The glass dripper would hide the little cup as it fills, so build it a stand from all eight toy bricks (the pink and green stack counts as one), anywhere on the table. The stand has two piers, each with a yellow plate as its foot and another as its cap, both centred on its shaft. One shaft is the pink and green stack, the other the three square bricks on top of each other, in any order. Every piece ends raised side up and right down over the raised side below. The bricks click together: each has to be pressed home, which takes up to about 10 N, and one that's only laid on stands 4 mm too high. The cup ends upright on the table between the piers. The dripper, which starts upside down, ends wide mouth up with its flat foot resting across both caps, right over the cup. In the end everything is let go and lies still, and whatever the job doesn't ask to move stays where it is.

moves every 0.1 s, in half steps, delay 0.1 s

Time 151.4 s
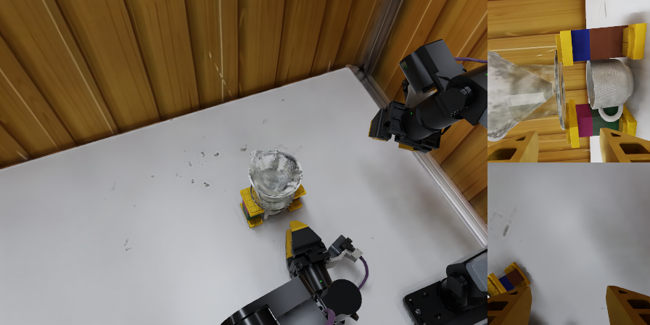C559 R573654352481593530594526479049 L523680319472501596498600499037

L507464475505506491500
L504468480504504493500
L500472485502502492500
L497472489502502494500
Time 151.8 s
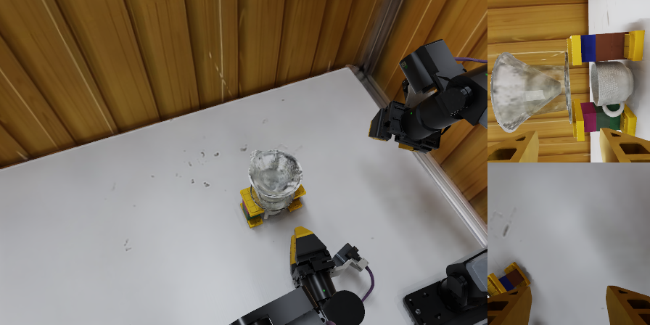C559 R573654352481593530594526479049 L524679317475501597499600499037

L496472493502500492500
L496476493
L498480493
L496480493
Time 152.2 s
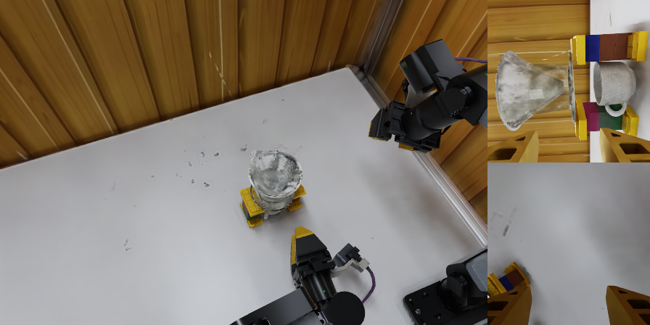C559 R573654352481593530594526479049 L524677317475500597502600500037

L498482493
L497492495
hold
L498506499
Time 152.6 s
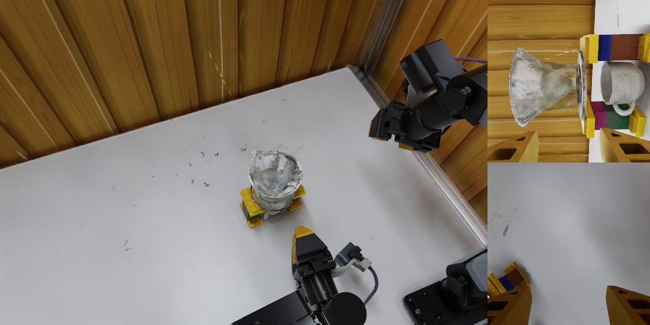C559 R573654352481593530594526479049 L524675316475500597504600501037

hold
hold
hold
hold
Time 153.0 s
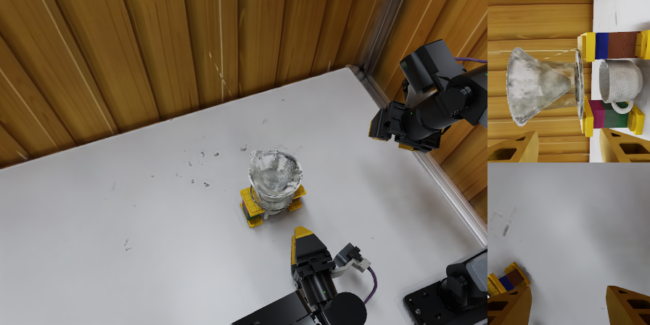C559 R573654352481593530594526479049 L524675316475501597503600500037

hold
hold
hold
hold
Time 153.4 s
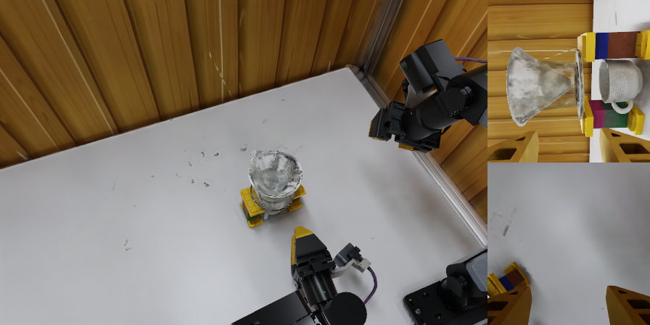C559 R573654352481593530594526479049 L524675316475501597503600500037

hold
hold
hold
hold
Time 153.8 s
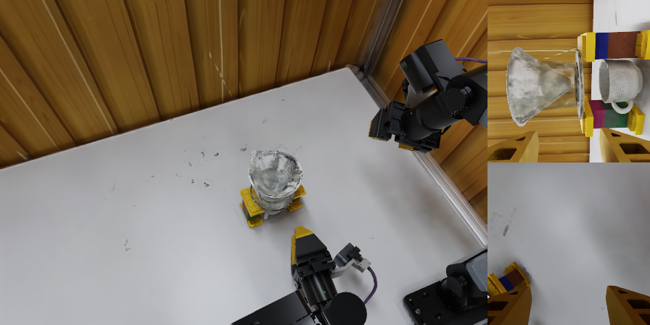C559 R573654352481593530594526479049 L524675316475501597503600500037

hold
hold
hold
hold
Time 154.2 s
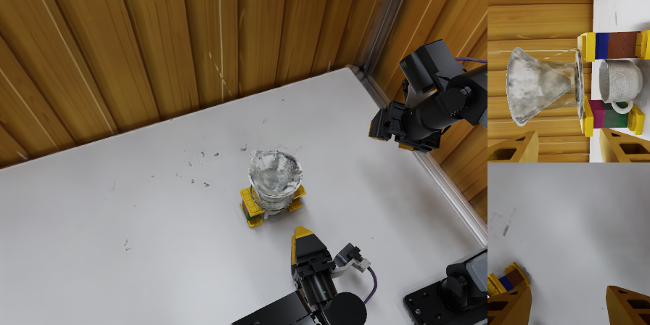C559 R573654352481593530594526479049 L524675316475501597503600500037

done
